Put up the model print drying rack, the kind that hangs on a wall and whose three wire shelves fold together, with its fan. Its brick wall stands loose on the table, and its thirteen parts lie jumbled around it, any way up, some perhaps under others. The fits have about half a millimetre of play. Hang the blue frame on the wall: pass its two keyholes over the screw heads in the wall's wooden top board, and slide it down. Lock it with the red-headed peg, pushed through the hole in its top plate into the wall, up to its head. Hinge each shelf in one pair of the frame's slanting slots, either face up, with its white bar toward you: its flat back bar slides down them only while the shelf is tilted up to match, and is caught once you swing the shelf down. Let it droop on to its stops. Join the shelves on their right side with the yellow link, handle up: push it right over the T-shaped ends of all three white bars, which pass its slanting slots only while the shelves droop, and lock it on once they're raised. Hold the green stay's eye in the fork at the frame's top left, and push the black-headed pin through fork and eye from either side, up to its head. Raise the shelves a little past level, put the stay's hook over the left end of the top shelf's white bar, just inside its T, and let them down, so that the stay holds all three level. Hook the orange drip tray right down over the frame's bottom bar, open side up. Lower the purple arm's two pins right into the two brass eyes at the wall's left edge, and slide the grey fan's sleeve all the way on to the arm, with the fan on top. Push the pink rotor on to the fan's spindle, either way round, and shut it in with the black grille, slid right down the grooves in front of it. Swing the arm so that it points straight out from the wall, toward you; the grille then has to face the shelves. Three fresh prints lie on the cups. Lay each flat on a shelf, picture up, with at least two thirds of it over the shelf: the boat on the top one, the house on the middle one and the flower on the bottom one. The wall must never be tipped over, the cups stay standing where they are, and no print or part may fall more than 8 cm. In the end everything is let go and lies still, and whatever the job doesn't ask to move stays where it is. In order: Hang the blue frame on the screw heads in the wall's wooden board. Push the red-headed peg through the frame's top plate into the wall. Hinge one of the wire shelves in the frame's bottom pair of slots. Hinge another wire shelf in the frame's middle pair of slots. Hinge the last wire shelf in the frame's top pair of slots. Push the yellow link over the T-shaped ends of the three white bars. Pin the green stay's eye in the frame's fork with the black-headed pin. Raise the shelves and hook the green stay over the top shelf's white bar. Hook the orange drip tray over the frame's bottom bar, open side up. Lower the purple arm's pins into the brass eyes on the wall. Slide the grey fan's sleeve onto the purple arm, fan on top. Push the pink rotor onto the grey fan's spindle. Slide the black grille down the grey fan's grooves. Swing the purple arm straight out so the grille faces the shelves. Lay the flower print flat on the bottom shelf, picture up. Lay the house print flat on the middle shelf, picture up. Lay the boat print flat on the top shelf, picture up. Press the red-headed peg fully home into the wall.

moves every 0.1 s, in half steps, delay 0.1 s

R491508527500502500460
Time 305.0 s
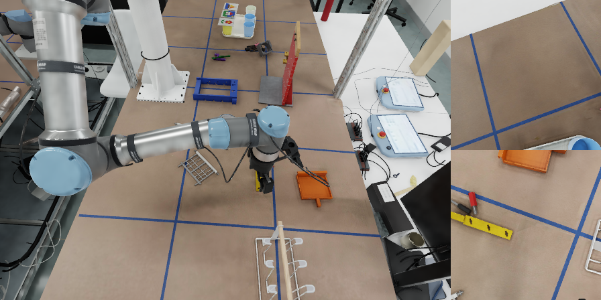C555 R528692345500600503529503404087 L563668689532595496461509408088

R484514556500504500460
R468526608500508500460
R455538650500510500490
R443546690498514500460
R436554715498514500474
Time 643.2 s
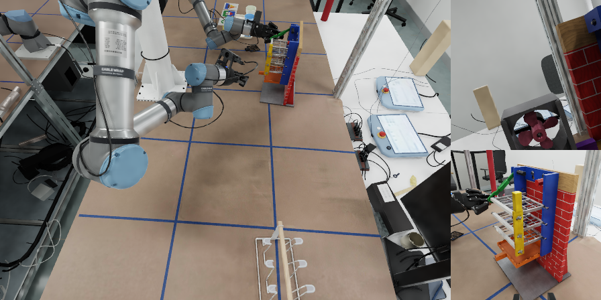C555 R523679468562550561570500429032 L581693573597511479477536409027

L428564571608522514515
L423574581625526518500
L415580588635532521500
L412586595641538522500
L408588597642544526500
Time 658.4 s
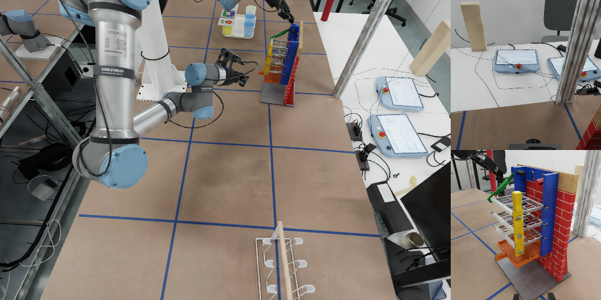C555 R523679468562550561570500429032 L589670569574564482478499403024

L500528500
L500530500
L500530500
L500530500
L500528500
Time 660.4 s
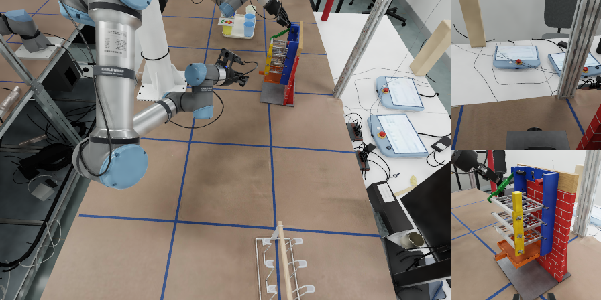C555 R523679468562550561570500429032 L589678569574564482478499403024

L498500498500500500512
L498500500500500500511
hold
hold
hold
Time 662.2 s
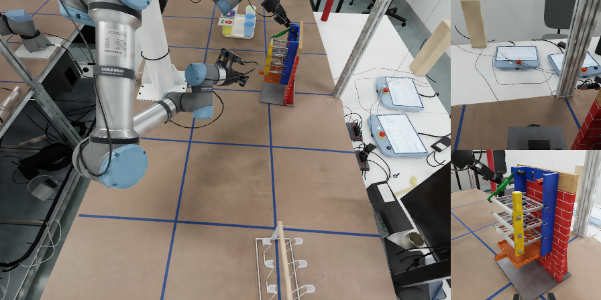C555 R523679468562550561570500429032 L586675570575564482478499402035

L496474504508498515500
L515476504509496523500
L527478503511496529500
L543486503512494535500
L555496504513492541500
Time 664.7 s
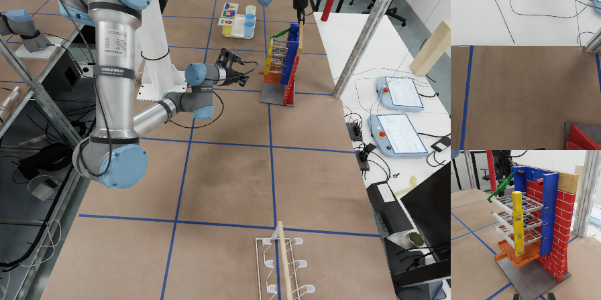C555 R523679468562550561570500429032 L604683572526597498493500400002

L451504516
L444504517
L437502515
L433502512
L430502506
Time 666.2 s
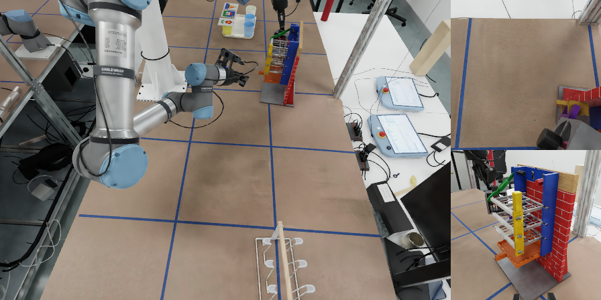C555 R523679468562550561570500429032 L578684570526597498493500400002

L465502460
L472500463
L478500468
L483500478
L490500485
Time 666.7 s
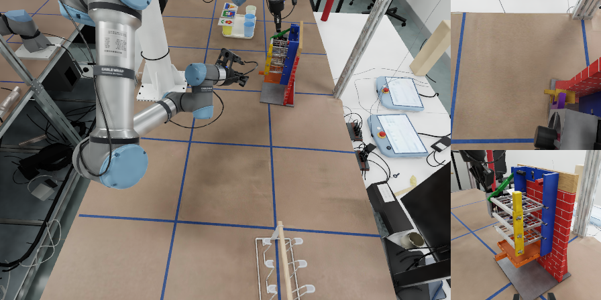C555 R523679468562550561570500429032 L573684565526597498493500400002

L493500491
L495498493
L497498494
L497498494
L498500496
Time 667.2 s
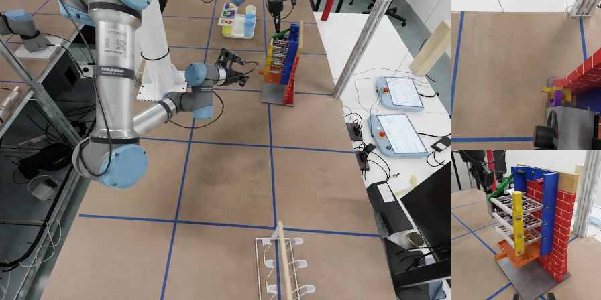C555 R523679468562550561570500429032 L572684564526597498493500400002

hold
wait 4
L501494508
L502488514
L500480516500500500520
L498476518500498500520
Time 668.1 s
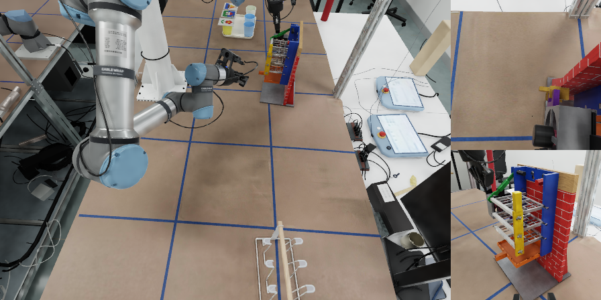C555 R523679468562550561570500429032 L571684564526597498492500400002

L496474519500498500520
L492474517500498500520
L488478517500500500510
L484482520
L480486520
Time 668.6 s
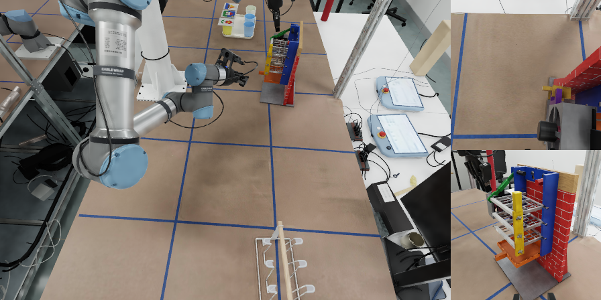C555 R523679468562550561570500429032 L570680566526597498493500400022

L478488523500500498500
L476494523
L476498523
L469502526500500496500
L463506528
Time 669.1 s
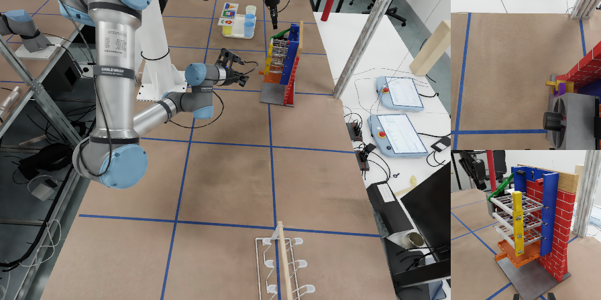C555 R523679468562550561570500429032 L567678568527596498493500400022

L452510538500498496500
L443514545
L424522559504494496500
L410528573506492495500
L388538593512488497500
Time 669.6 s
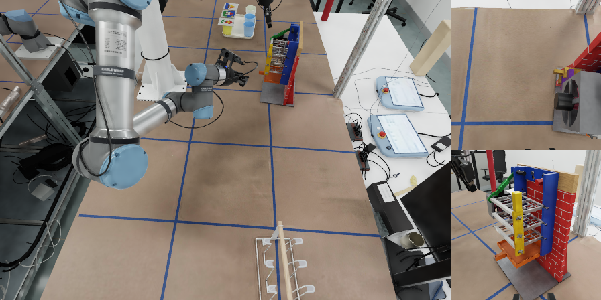C555 R523679468562550561570500429032 L559680574529596498493500400022

L370544610518484496500
L350552632528482495500
L336558650536478494500
L328562665547480491500
L325564675555482488500
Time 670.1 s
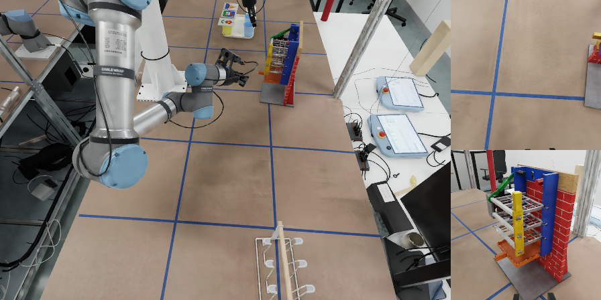C555 R523679468562550561570500429032 L539687591531595510502510401022

L328566683566488482500
L330566688574496477500
L337568694583510470500
L343566695590524463500
L352566698598546457500
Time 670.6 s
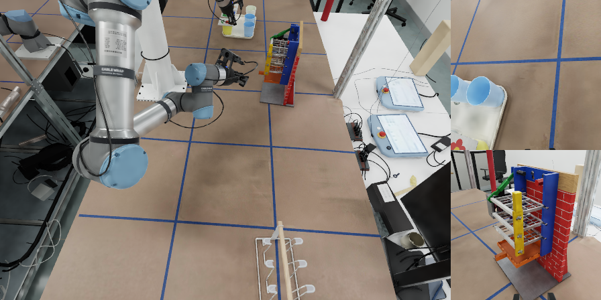C555 R523679468562550561570500429032 L513698618538582544510543410022

L359566697603564452500
L375564689603588452500
L388562680601606454500
L408560664596620461500
L423558650593628467500
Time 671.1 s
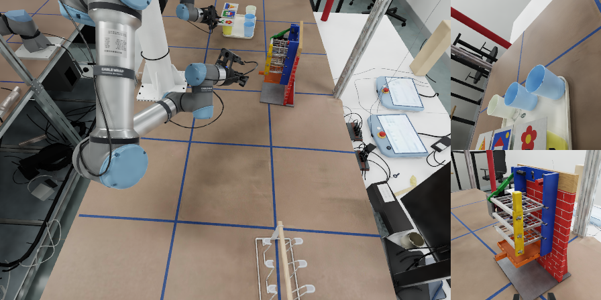C555 R523679468562550561570500429032 L492709648570539559501583444022

L444552625586624476500
L460546605579614483500
L475534577563592489500
L485526558549570492500
L492516537534546496500
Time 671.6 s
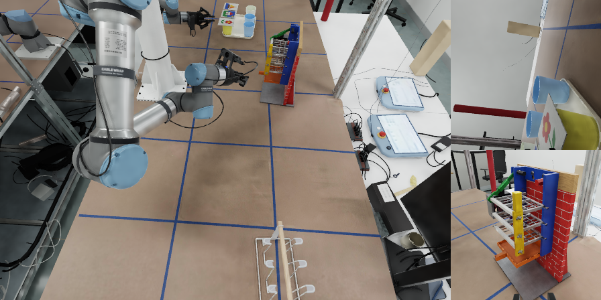C555 R523679468562550561570500429032 L483716667598511518492599487022

L497510523522528498500
L499504512512514499500
L501502508506506499500
L503500506
L502500504
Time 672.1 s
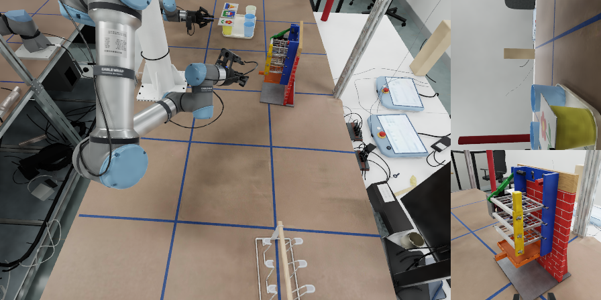C555 R523679468562550561570500429032 L482718670600508504492600499022

L502500504
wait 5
L508510499
L516520500
L526532501
L534540500500498500500
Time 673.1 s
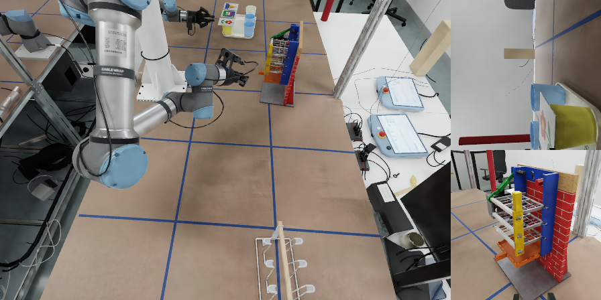C555 R523679468562550561570500429032 L483719671600508503492600500022

L544538501
L550532500
L548522501
L546514501
L532508500500498500479
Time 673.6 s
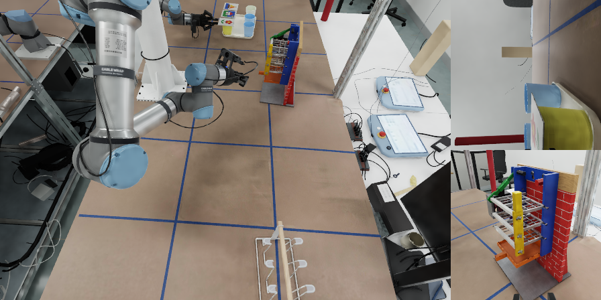C555 R523679468562550561570500429032 L490724671600508504492600500022

L520504500500500500479
L512502501500500500479
L506500499
L502488500500500500489
L502476500
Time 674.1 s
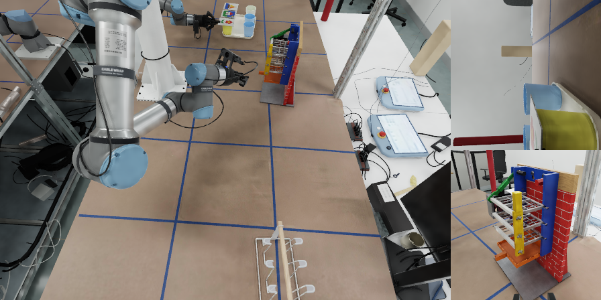C555 R523679468562550561570500429032 L493724671600508505492600500002

L500458500
L500446500
L498454498
L498466498
L498480498
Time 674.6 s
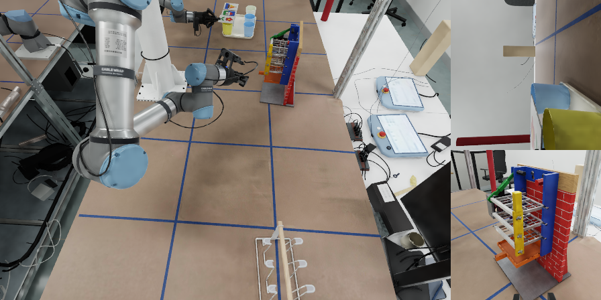C555 R523679468562550561570500429032 L493719671600508505492600500002

L498490498
L498494500
hold
hold
hold
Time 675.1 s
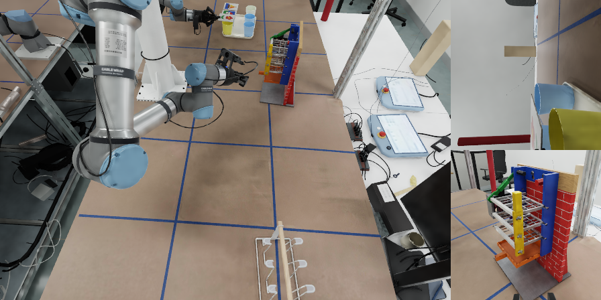C555 R523679468562550561570500429032 L493717671600508505492600500002

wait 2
L493498473503494506499
L485496443503486512499
L480488392507478523499
L479484347508470533499
L484478311507472545499
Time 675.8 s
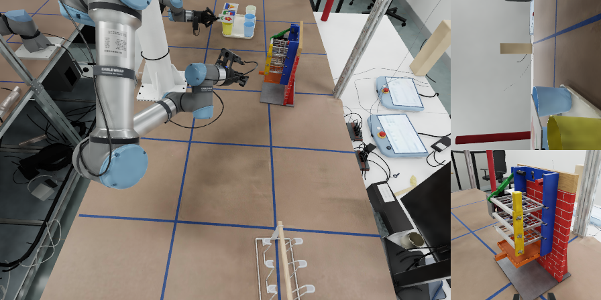C555 R523679468562550561570500429032 L491716665599512510488599501002

L494474285504476554499
L506470270500490556499
L517468261497500559499
L529466257492516553499
L538464254487528548499
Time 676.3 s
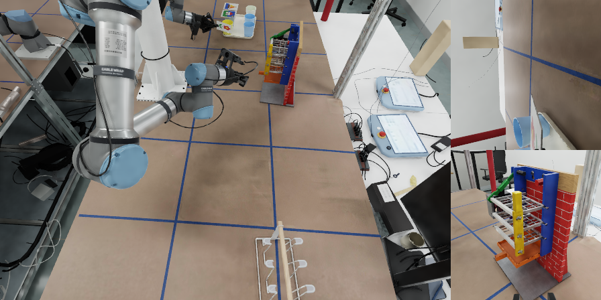C555 R523679468562550561570500429032 L490714635591537521462592501002

L548462253482540538499
L556460254479548529499
L567458259478556515499
L574460266476560503499
L583458273477562489499
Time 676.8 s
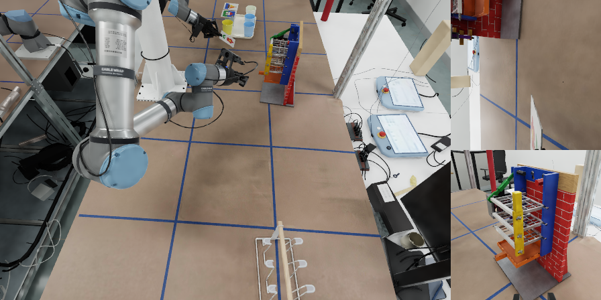C555 R523679468562550561570500429032 L497710599583556501444583503002

L587458277475562477499
L596458282476560465499
L602458283476558452499
L609458288477552442499
L615458294478546432499
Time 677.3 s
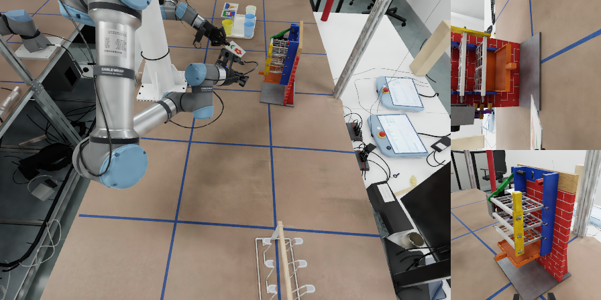C555 R523679468562550561570500429032 L508706567583546469455589508002

L616462318480538434499
L615466342485528437499
L599472382488520451499
L581478418492512465499
L564484446495506476499
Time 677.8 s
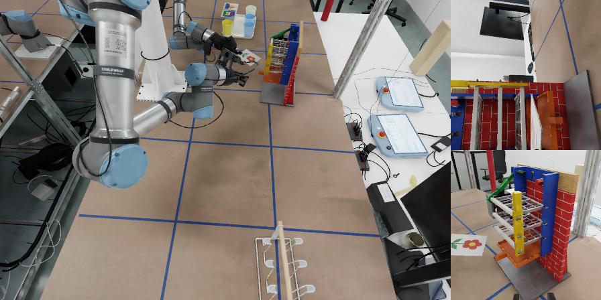C555 R523679468562550561570500429032 L524701541585517450484599506002

L552490464496504484499
L547492474497502490499
L544494479499502492499
L542496483
L543498485
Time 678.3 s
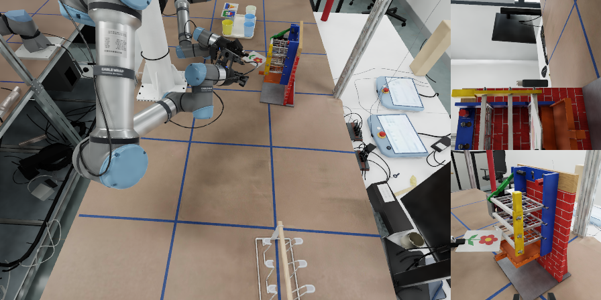C555 R523679468562550561570500429032 L532700536585508448493600504002

L545498487
L547498489
L553498488
L557500487
L561500487
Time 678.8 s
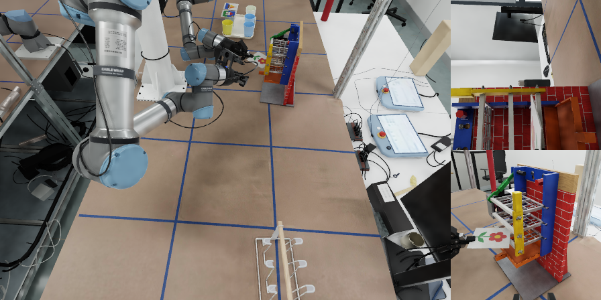C555 R523679468562550561570500429032 L538700534585508448494600504002

L565500487
L565500489
L565500489
L561500489
L557500489
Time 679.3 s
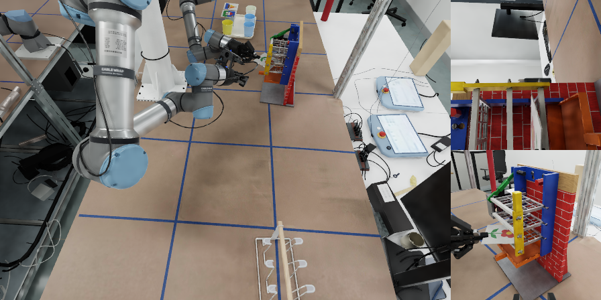C555 R523679468562550561570500429032 L547700532585508448494600504002

L549498490
L543498491
L532498494
L522498496
L512496499
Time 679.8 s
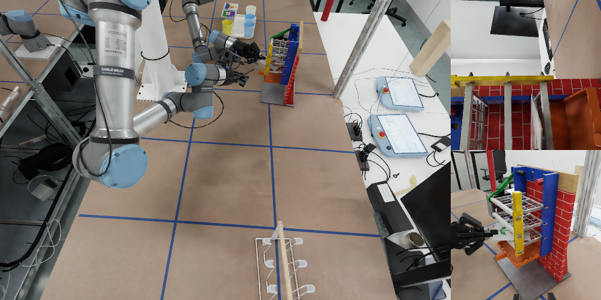C555 R523679468562550561570500429032 L554701530585508448494600505002

L508496499
L504496500
L504498500
hold
hold
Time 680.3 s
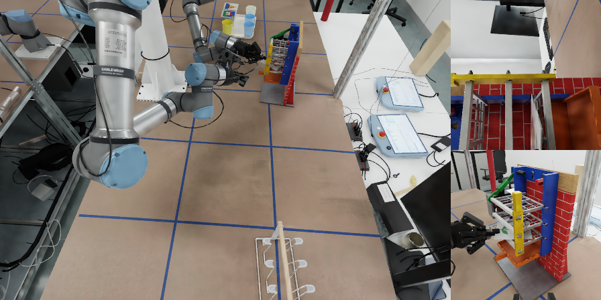C555 R523679468562550561570500429032 L555700530585508448494600504002

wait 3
L498504498
L498510496
L498510496500500500533
L498510498500500500533
L498510498500500500533
L498512498500500500533
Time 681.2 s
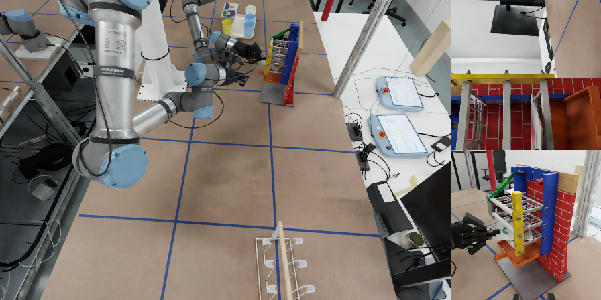C555 R523679468562550561570500429032 L555701530585507448494600504007

L498512498500500500523
L498512498500500500508
L498508498
L496506498
L496504500
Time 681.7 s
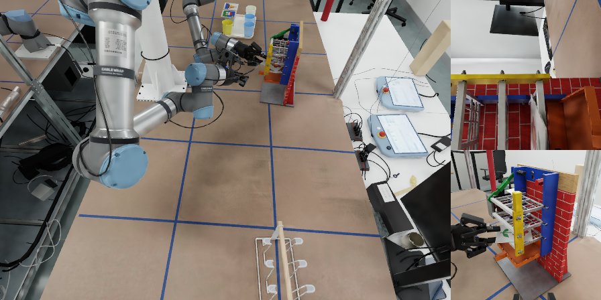C555 R523679468562550561570500429032 L555703530585507448494600504034

L496502500
L474502515
L451502530
L417504568502498516500
L389506601505496530500
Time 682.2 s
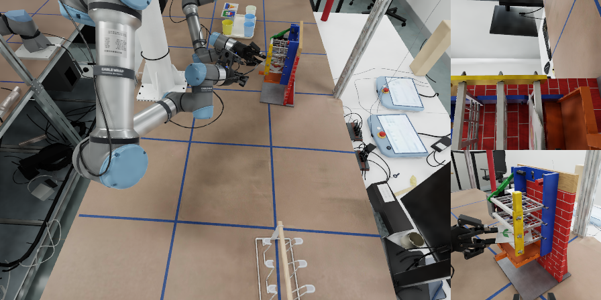C555 R523679468562550561570500429032 L553703531585507448494600504034

L373512641510490551488
L365516672514484569488
L363518697519476578488
L365518713524468584490
L371518724529458579500
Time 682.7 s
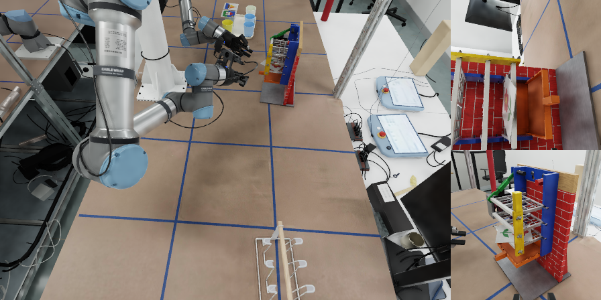C555 R523679468562550561570500429032 L535706552582533453467594508024

L375518730533452575500
L382516735537446562500
L386516738540442552500
L391516742540440536500
L397514745543440521500
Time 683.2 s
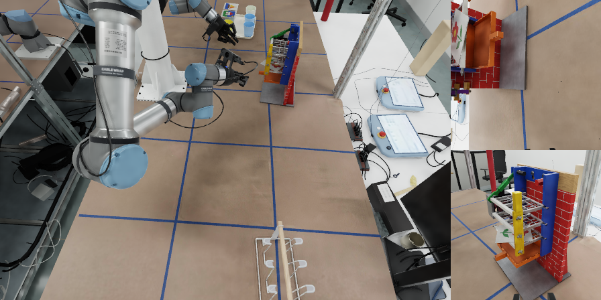C555 R523679468562550561570500429032 L516710585572567481433574510022

L403514747543444505500
L409512746541448491500
L418510747539456475500
L423508746536464464500
L431508743529476452500
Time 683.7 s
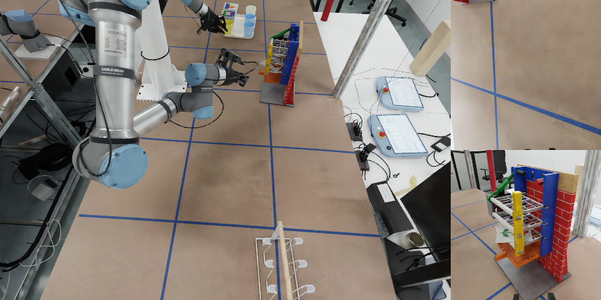C555 R523679468562550561570500429032 L501713622570570517429570505022

L437506741522486443500
L448506729513500438500
L455506719505512437500
L465506707497524438500
L470506697491532441500
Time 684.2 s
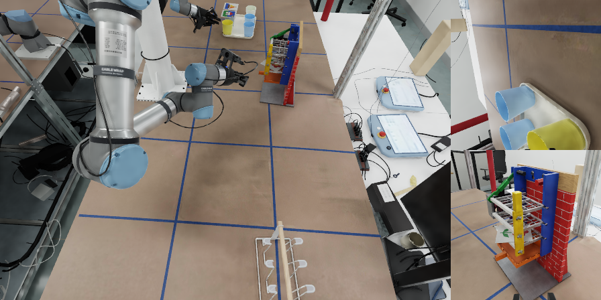C555 R523679468562550561570500429032 L491716658584545530450586509022

L478506692483542444500
L484506691478550446500
L493504682474556451500
L500502673471560457500
L506500644472556465500
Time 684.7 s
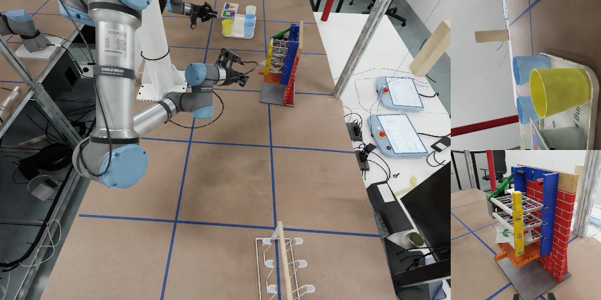C555 R523679468562550561570500429032 L487718686597522511477597509022

L511496612475548475500
L512494571482534484500
L511494541489522491500
L508494521493512495500
L505496511498506496500
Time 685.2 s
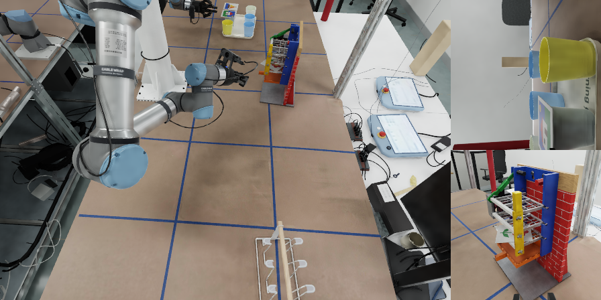C555 R523679468562550561570500429032 L487718702599509488491600502022

L505496506
L502496504
hold
hold
hold
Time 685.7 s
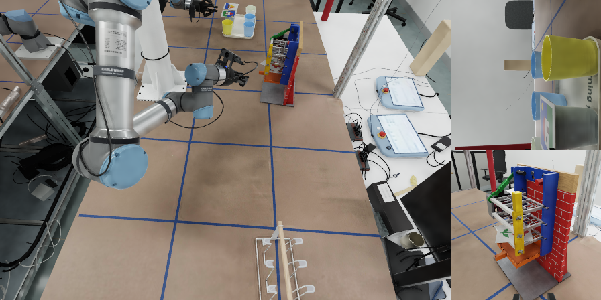C555 R523679468562550561570500429032 L488718703599508486492600501022

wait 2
L508512497
L516522496
L528534495
L536542496500498500500
L546538495
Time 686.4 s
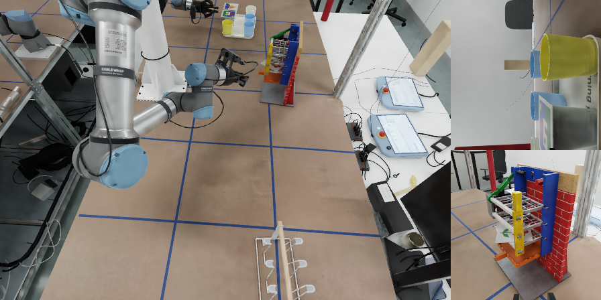C555 R523679468562550561570500429032 L490720703599508486493600501022

L552534494
L549524492
L545516493
L532510494500498502478
L520506496500500502478
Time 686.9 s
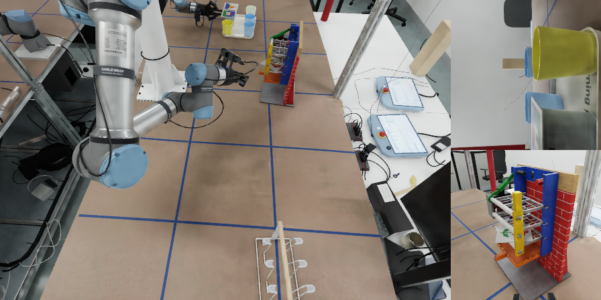C555 R523679468562550561570500429032 L497724702599507487493600501022

L510504497500500502478
L504502498
L502490498498500500489
L502476500
L500460500
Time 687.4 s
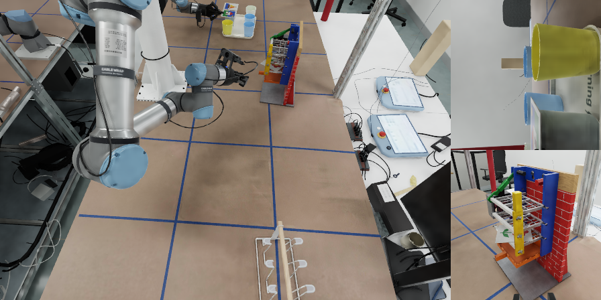C555 R523679468562550561570500429032 L499724702599508487492600501002

L500446500
L500456500
L500468500
L500480500
L500490498
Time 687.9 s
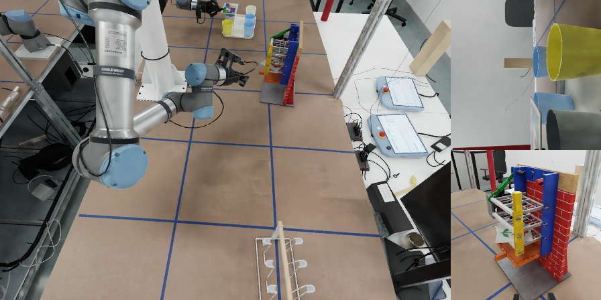C555 R523679468562550561570500429032 L499718702599508487492600501002

L498496498
L498498498
hold
hold
hold
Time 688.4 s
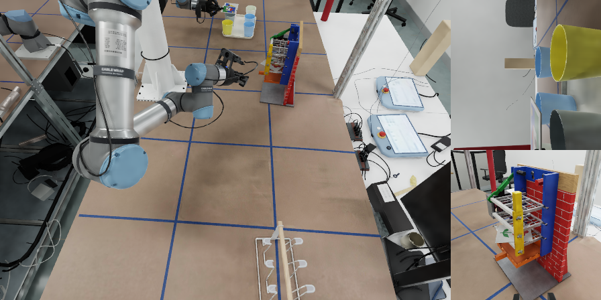C555 R523679468562550561570500429032 L499717702599508487492600501002

hold
L493496473504490504499
L486492445507482509499
L480482398512470519499
L478474358515462526499
L484468327516460534499
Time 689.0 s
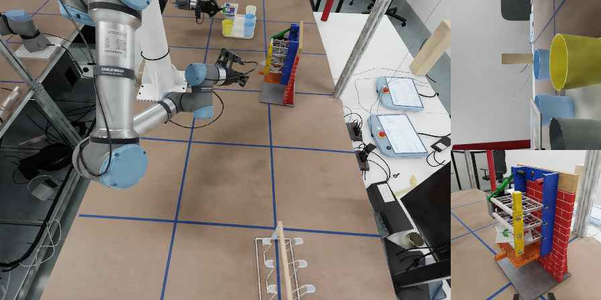C555 R523679468562550561570500429032 L497716696599511494489599503002

L490462308516462538499
L501458295511470543499
L508456286507476545499
L517454277501488546499
L524450268497496547499
